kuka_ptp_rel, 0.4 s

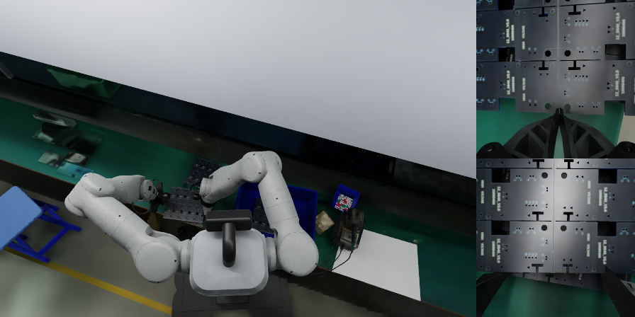R joints -167 105 125 -89 117 23 -2, 309 120 39, 2 19 -98, 99 -15 -1, 82. L joints 156 40 -96 -97 -36 -5 -17, 341 325 37, 11 -21 -97, -98 14 -14, 5. Camera -125 -15 1321, 48 -2 -88, -3 -100 1

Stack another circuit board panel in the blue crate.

R: PTP_REL {A1 0.27, A2 0.00, A3 0.13, A4 -0.15, A5 0.08, A6 0.22, A7 -0.01}
L: PTP_REL {A1 -0.15, A2 -0.03, A3 -0.04, A4 0.10, A5 -0.03, A6 -0.23, A7 -0.35}
L: GRIP(3.4)
